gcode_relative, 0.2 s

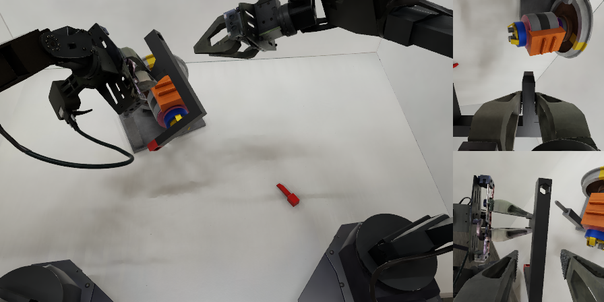R 322 -35 366, 25 86 -46, 55 -51 -66, 40. L 338 75 303, 48 -47 -74, 87 36 33, 15. Camera -119 -3 715, 56 -8 -83, -15 -99 -1

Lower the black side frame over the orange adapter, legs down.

T1 G91 G1 X0.4 Y-0.7 Z1.2 A0.6 B0.7 C-0.6 S39.9
T2 G91 G1 X2.2 Y-5.6 Z-0.6 A-1.1 B0.0 C1.0 S0.0
